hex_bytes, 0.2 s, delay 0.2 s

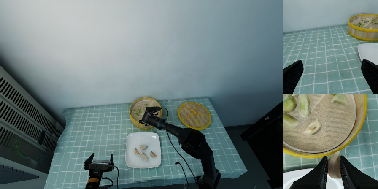R 41 840 469, 12 91 39, 99 -11 -4, 20. L -245 801 237, 1 34 94, 100 9 -4, 99. Camera 953, -2 75 66, 100 3 0

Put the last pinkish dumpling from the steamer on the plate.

69A8168557987D9888DF3800800800800800800000
